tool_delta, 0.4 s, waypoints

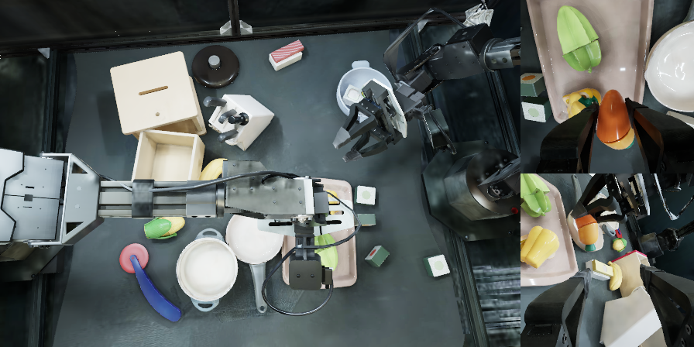R 156 568 187, -71 25 -65, -50 -83 23, 48. L 90 631 68, 15 99 -4, -99 15 -2, 26. Camera 714, 1 97 24, 100 -1 0

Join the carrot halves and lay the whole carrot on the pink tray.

R500500500500500500501 L509502521498515507474
